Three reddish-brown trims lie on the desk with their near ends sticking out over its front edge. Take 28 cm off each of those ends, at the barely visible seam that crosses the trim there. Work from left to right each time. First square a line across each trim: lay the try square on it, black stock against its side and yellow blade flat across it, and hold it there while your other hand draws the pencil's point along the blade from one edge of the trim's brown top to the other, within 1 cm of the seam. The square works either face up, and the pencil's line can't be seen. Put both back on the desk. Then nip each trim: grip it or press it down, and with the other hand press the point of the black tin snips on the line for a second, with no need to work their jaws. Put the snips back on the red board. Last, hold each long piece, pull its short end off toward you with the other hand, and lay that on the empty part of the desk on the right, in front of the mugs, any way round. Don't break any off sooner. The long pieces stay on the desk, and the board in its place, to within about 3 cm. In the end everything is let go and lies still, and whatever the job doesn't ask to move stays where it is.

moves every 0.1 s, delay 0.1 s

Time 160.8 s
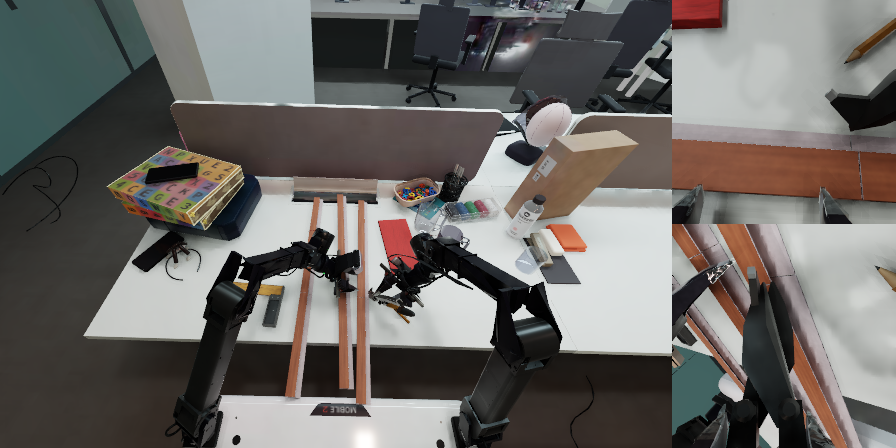C549 R535681338436576488572554458037 L523699361575566494495496400053

R490484500501499509490 L508480501502503492500
R492488499500499508490 L506487500501502495500
R502487511504498503490 L497492501499494500500
R512485523509498497490 L488494503496487504500
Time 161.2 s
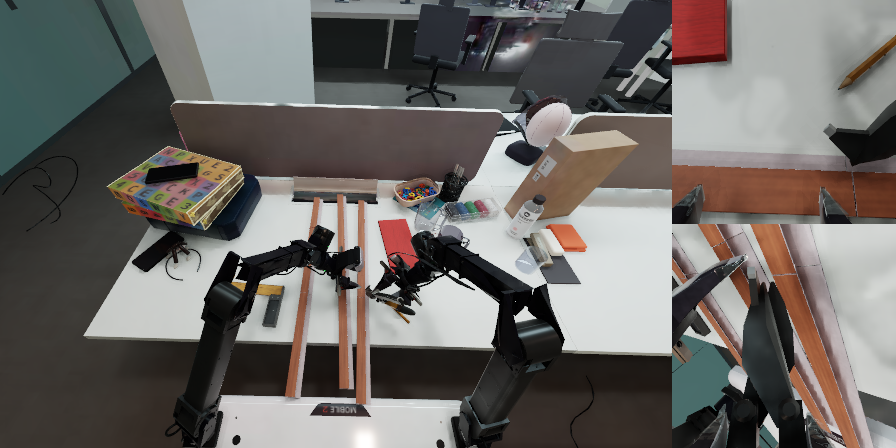C549 R534678338432572488570559459037 L525694361578562494493498400053

R512490521508499496490 L489497505497488504500
R513502522510498492490 L487500505496486505500
R512509526512497489490 L483501505495482506500
R514509536517497487490 L480499507494479508500
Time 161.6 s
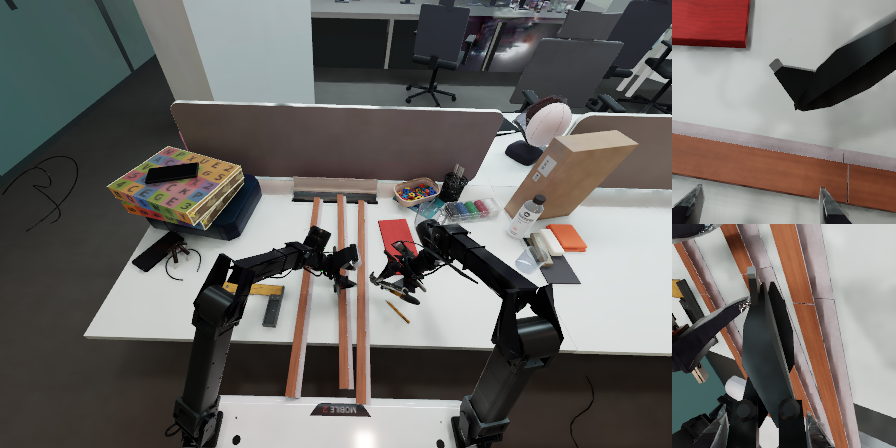C549 R537674346436576495574560468037 L521692362576565502508494401053

R514508539519498487490 L480498509495478508500
R515508539519498487490 L479500508494478508500
R515508539519498486490 L479501507494478508500
R515508540519497486490 L479500506494478508500
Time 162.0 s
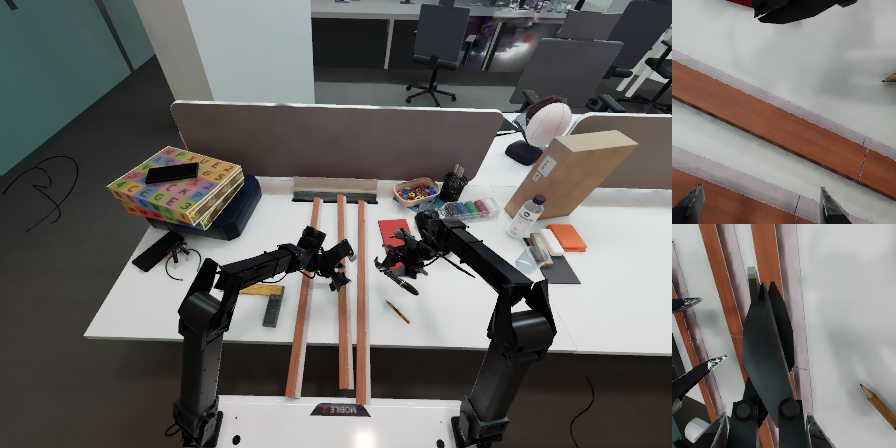C549 R541676358447584510582554483037 L514691364568572516533489406053

R516508542520497486490 L478501505493478508500
R516507543520498486490 L478502505493478508500
R517507543521498485490 L477503504493478508500
R517506544521498485490 L477503504493478508500
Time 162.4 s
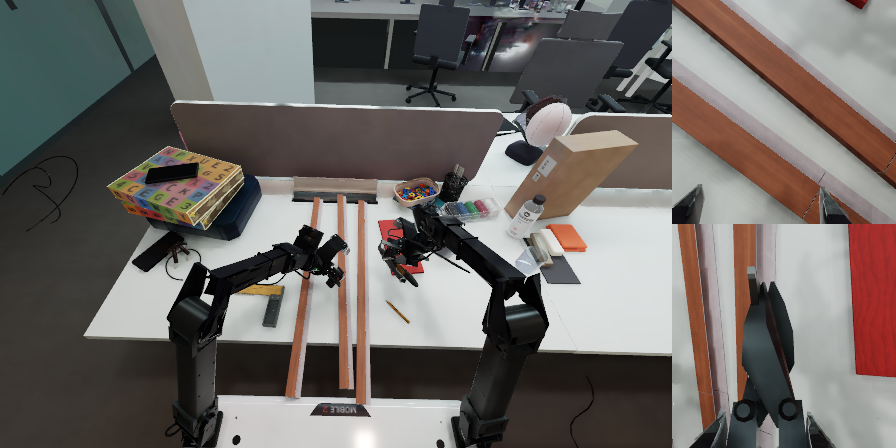C549 R546680371458587526590544498037 L506690367556579527557487419053

R518505545521498485490 L477503504493478508500
R518504544521498486490 L478503504493478509500
R518503543521499487490 L478502504494478509500
R517502540519500488490 L478502504494478508500
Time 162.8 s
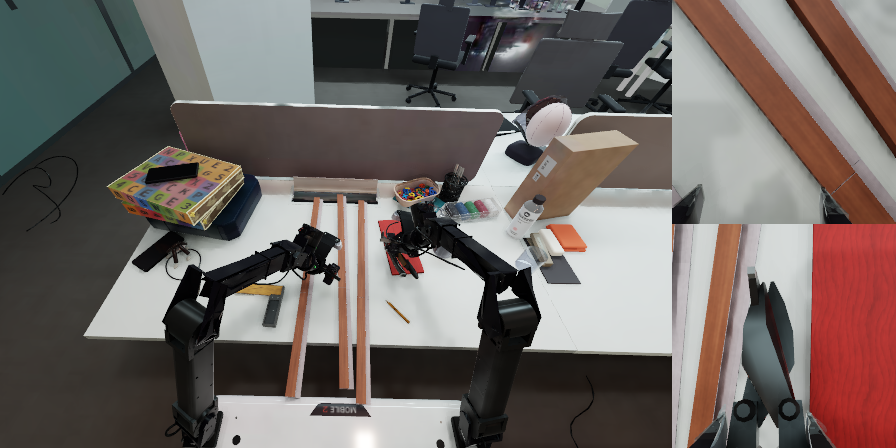C549 R550683383468585542595530510037 L499690368541585532577487437053

R516502536517500488490 L477503504494478508500
R516502533516500489490 L476502505494478509500
R516500533516501489490 L476504504494478509500
R516500533516501489490 L475507503493478510495
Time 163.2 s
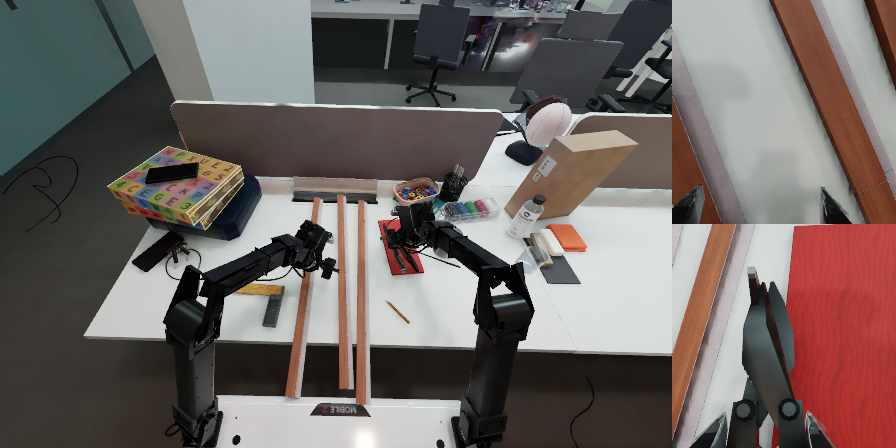C549 R553685393475580554597518518037 L492689369526590534591490459053

R517500532516501489490 L475508502493478510495
R516502530516501490490 L475506503493478510500
R515504529515502491490 L474506503493477510500
R513508526513502492490 L480505501496485507500
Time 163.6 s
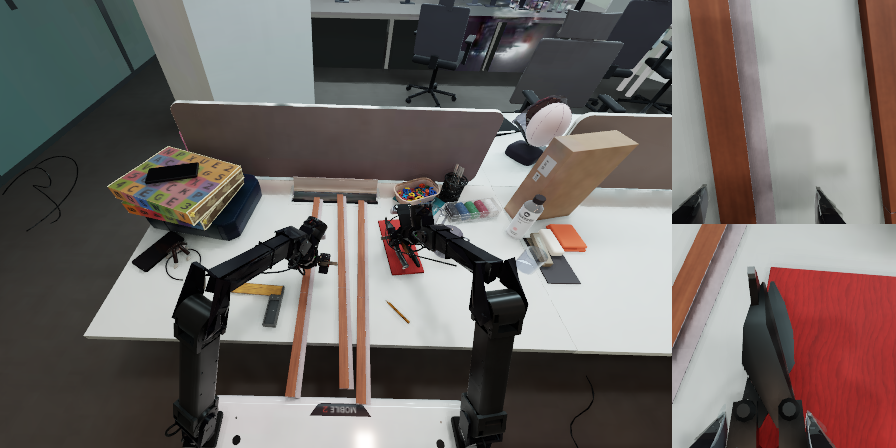C549 R556688400479574564597508523037 L485690370510595531598495483048

R512510523511503493490 L487505499498492505500
R511505518509503495490 L493504499499497504500
R510503515508504496490 L494504499500498504500
R509502513507504497490 L495504500500499503500
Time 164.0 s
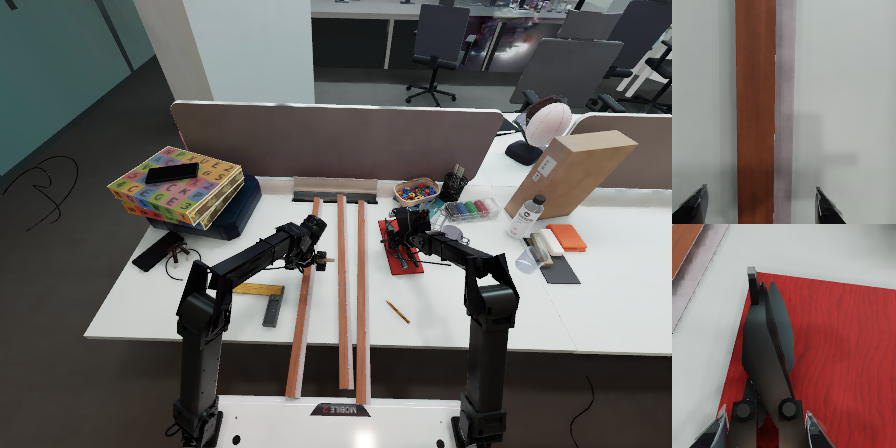C549 R558694404481571567597502524037 L482690370504596529600498493048

R508504512506504497490 L495504501500499503500
R508504511506504497490 L496503501
R508502511506504497490 L497502500
R508497511506504497490
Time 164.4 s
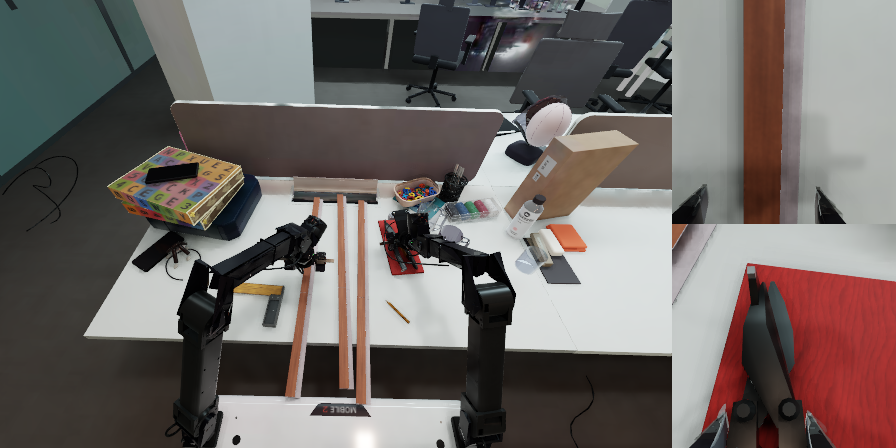C549 R558698405481571568597502524037 L481691370502596529600500493048

R509499509505504497490
R509502508505504497490
R509501508505504497490
R509502508504504497490
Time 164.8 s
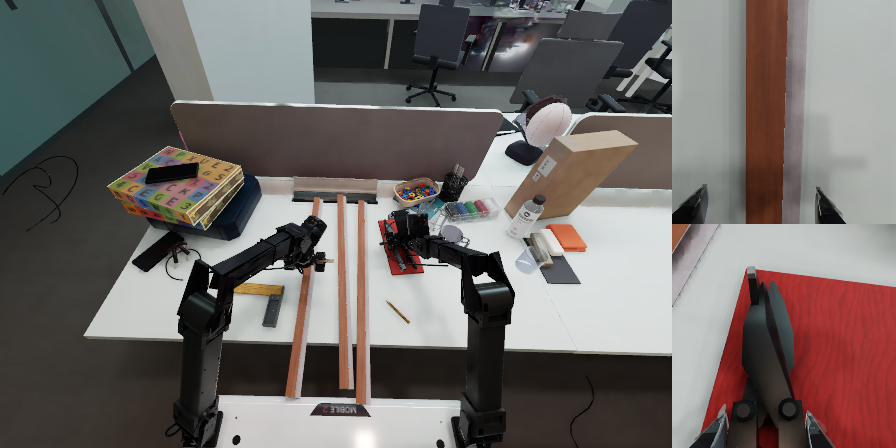C549 R557698406481569570597502524037 L481691370502596529600500493048

R509504507503504497490
R509504507503504497527
R509504506503504497527
R509504505502504497523
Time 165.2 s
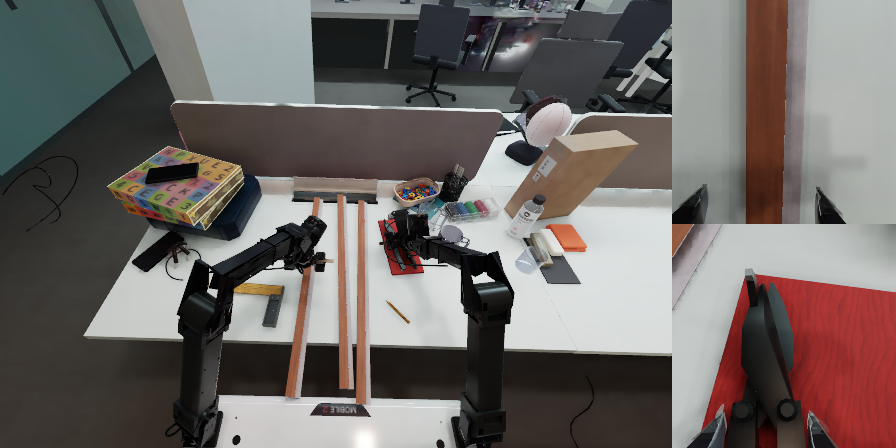C549 R557698407481568571597502524049 L481691370502596529600500493048

R509503504502504497505
R508504503502504497500
R508503504502504497500
R507503502501503497500
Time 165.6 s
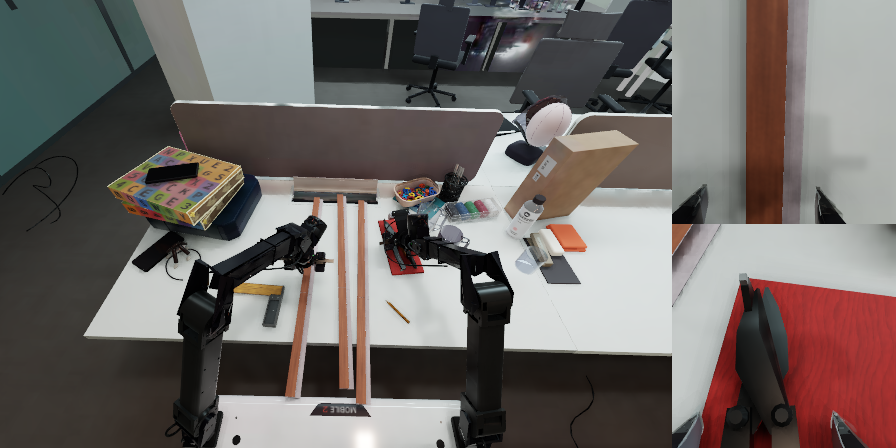C549 R558698407482567572597501523062 L481691370502596529600500493048

R505502501
R503501501
hold
hold
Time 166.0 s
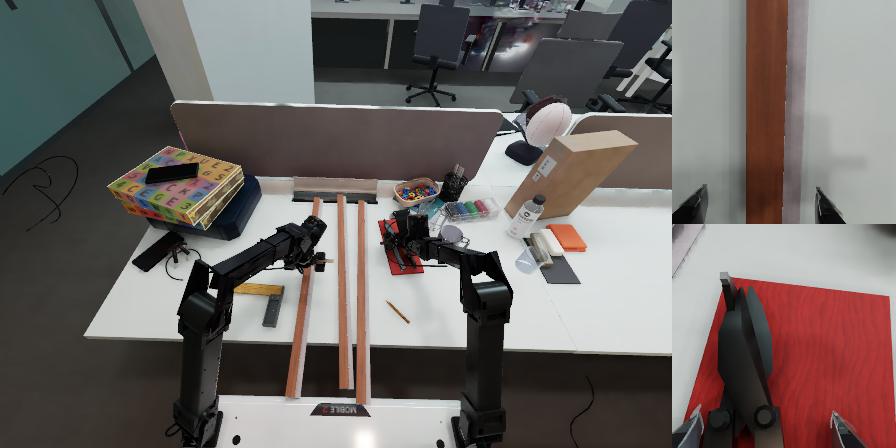C549 R560699408485567573598499521062 L481691370502596529600500493048

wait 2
R498484499
R497468499
R493459482499500500500
R489457466499501500500
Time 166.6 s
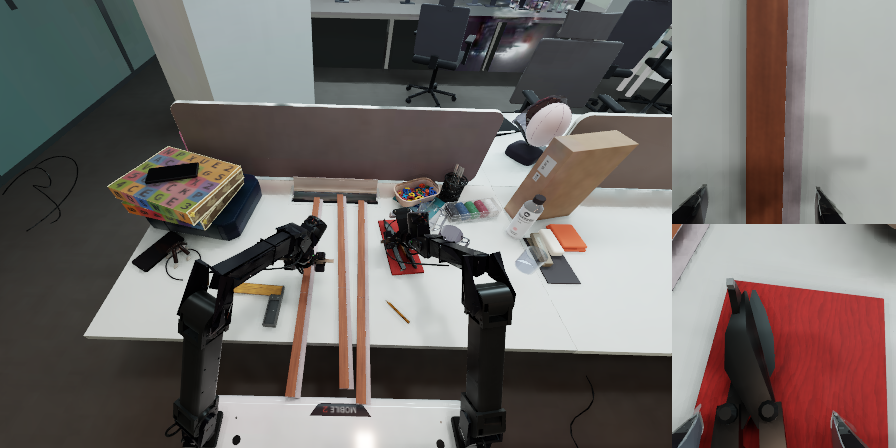C549 R559694406486568572598498521062 L481691370502596529600500493048

R486476457495502500500
R484492459493503500500
R485500461493504500500
R491500475495503500500
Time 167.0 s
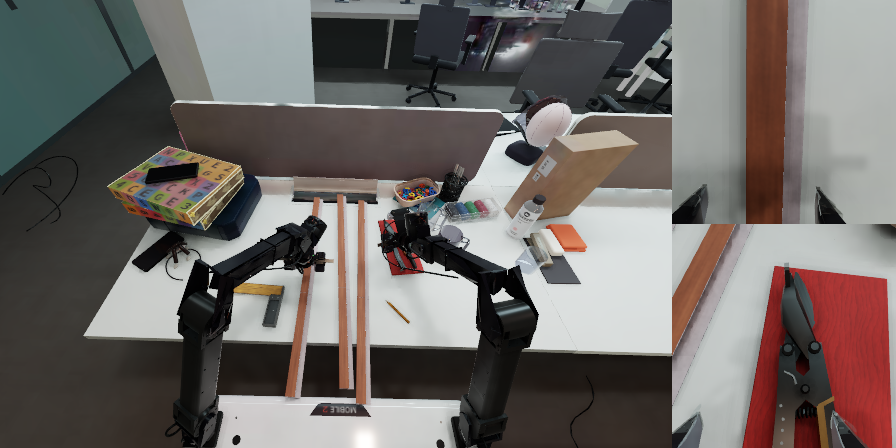C549 R554685392487571569598498520062 L481691370502596529600500493048

R491497476496503501500
R490497471495504500500
R485497463494504500500
R489497475496503500500
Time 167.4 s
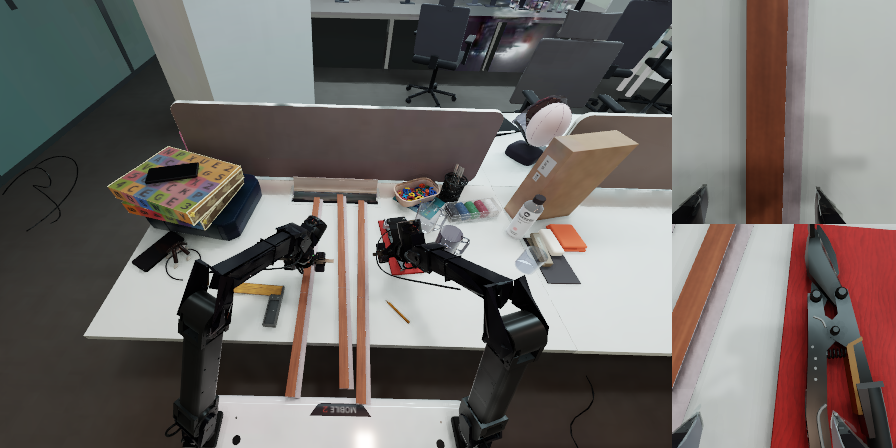C549 R549685382490575565599499517062 L481691370502596529600500493048

R491499475496503500494
R489499471495504500494
R484499463494504500500
R490498476496503500500
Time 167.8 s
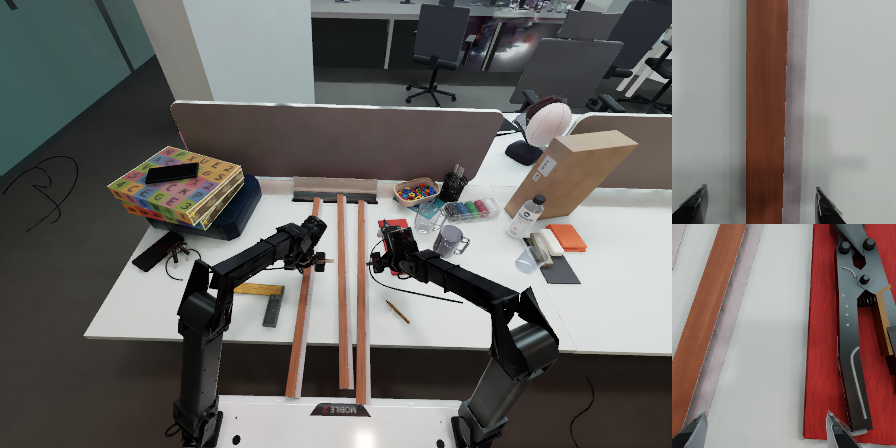C549 R544684371492579561599499515058 L481691370502596529600500493048

R491500476495504500500
R487500472495504500500
R481500465494504500500
R488500477496503500500
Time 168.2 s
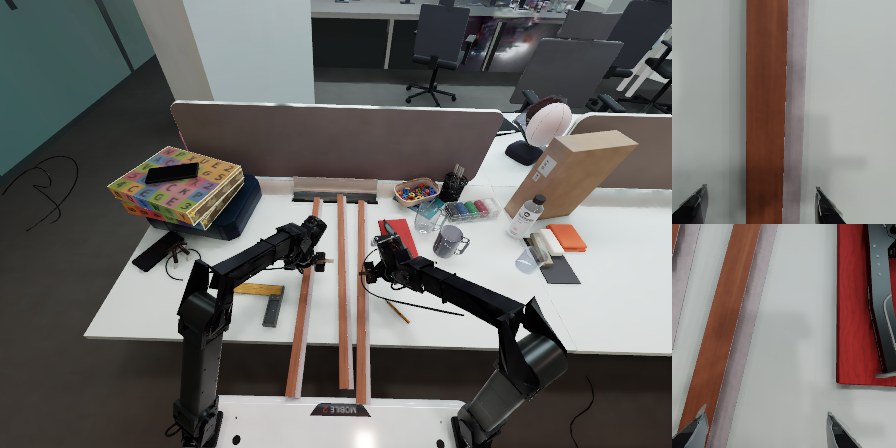C549 R539684362493582557599500512057 L481691370502596529600500493048

R489500478495504499500
R484500474495505499500
R476500468494504499500
R486499480496504500500
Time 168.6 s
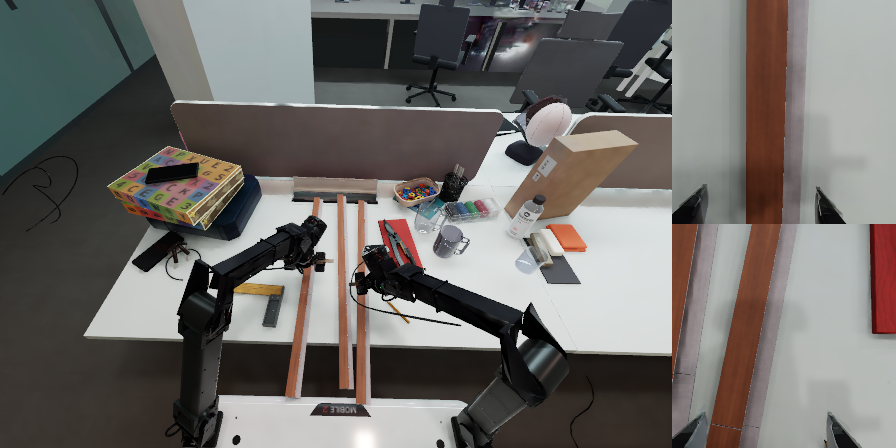C549 R532685352495585552600500509057 L481691370502596529600500493048

R486499483497504499495
R481501480496504499495
R472502473495504499500
R484502482496504499500
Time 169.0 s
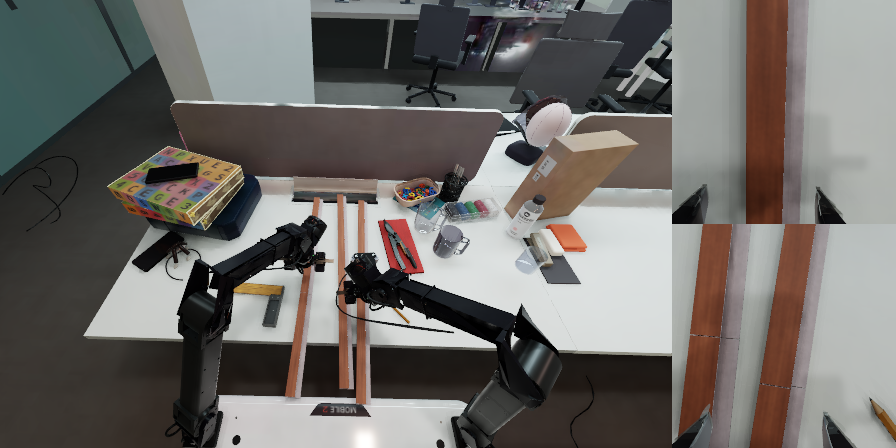C549 R523685344496587549600500507053 L481691370502596529600500493048

R484502485496504498500
R479502484496504498500
R471504478495503499500
R483503484497503499500
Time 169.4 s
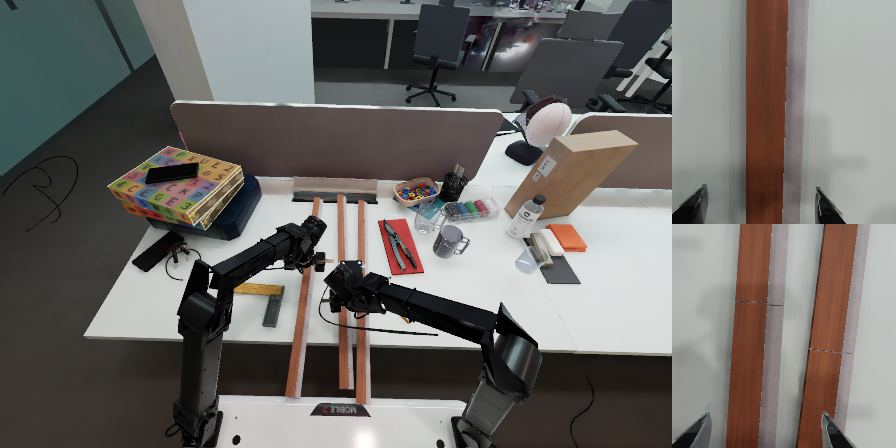C549 R514686338498590544600500505053 L481691370502596529600500493048

R483502487497504498500
R477502486497504498500
R469504482496504498500
R483503487497503498500
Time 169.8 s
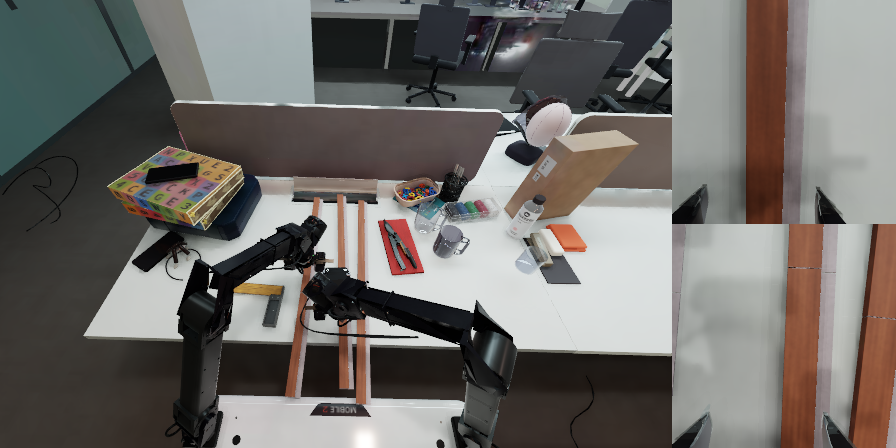C549 R504687332499591541600500502053 L481691370502596529600500493048

R484502488497503498500
R477502487497503498500
R471504483496503498500
R482503486497503498500
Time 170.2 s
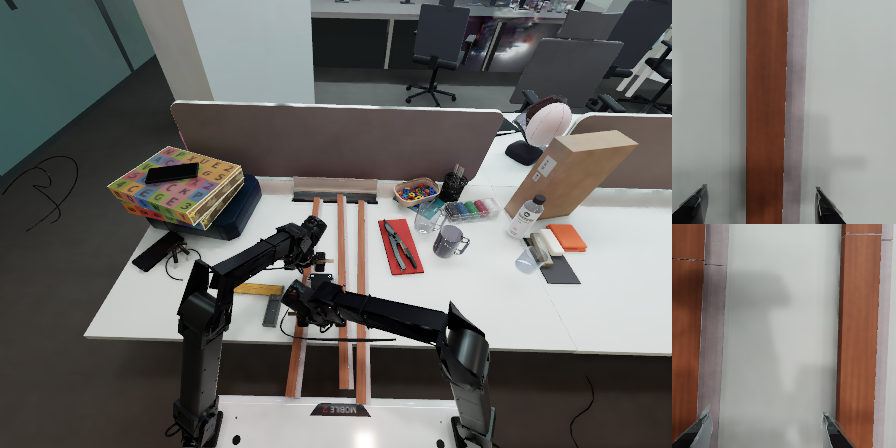C549 R494688328500593538600500500053 L481691370502596529600500493048

R488502489497503498500
R488501491497503498500
R487502490497502498500
R491502490497501498500
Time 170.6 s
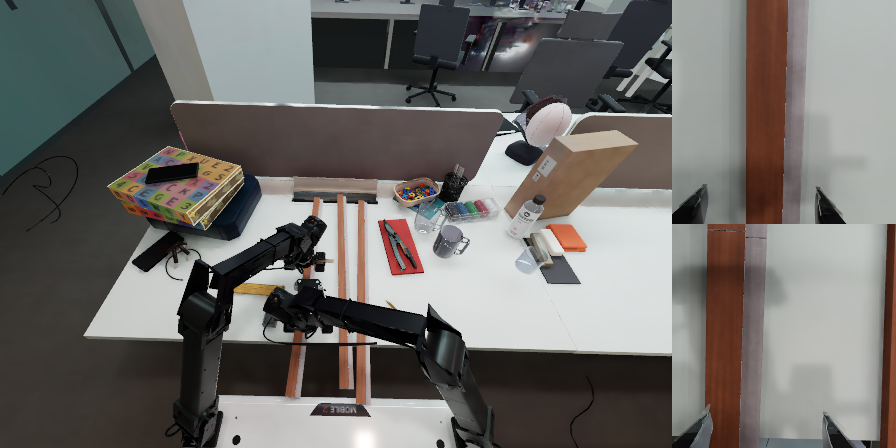C549 R486689324502594535600499498053 L481691370502596529600500493048

R494501492498501498500
R495501493
R496501494
R496500494498501499500
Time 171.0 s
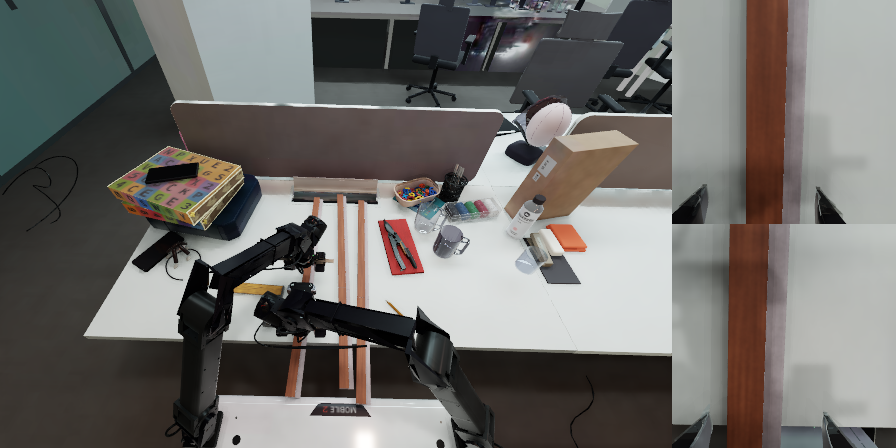C549 R483690322502594534600498497053 L481691370502596529600500493048

R496500495
R496500494
R499500495
R502500496
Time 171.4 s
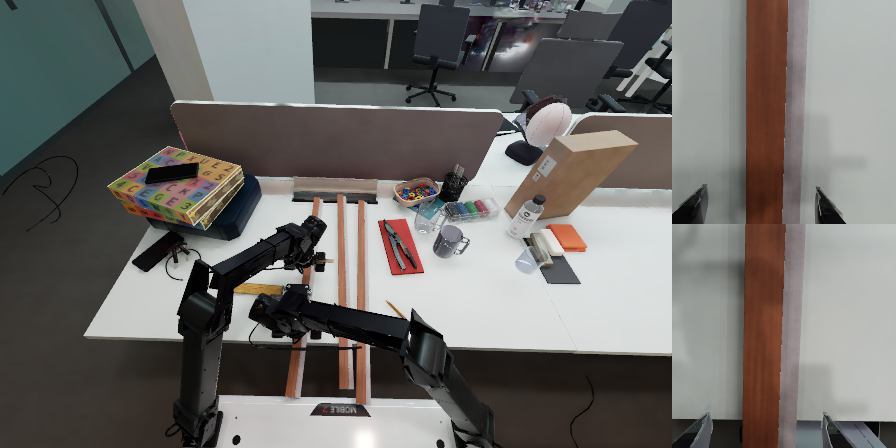C549 R480690321502594533600499497053 L481691370502596529600500493048

R503499498
R503500498
R503500498
R503500499
R502500499
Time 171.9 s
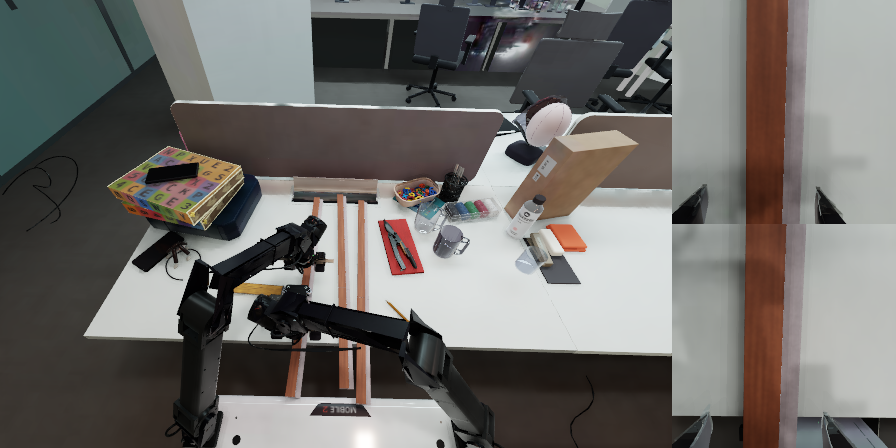C549 R480690320503594533600498497053 L481691370502596529600500493048

hold
hold
hold
hold
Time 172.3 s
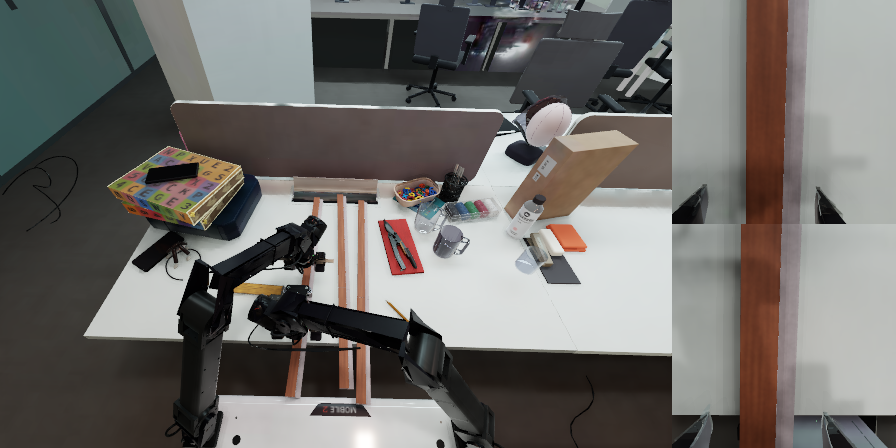C549 R480690320503595532600498496053 L481691370502596529600500493048

R497507500499501499500 L499509500
R495513500499502499500 L499516500
R495516500 L499519501
R495513500500502499500 L499516502
R495509501 L500512502
